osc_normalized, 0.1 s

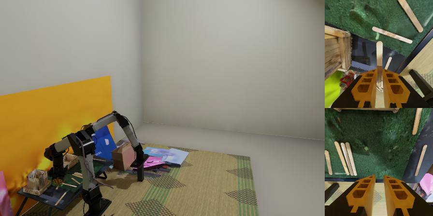R 295 -52 84, 10 -5 -99, 5 -100 6, 16. L 306 233 76, 12 -4 -99, -90 -43 -9, 8. Camera -665 1167 855, 30 -92 -25, -95 -31 0

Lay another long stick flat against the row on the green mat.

[0.030, -0.050, 0.005, 0.000, -0.008, 0.012, 0.66, -0.006, -0.073, 0.004, -0.018, 0.003, 0.113, 0.90]
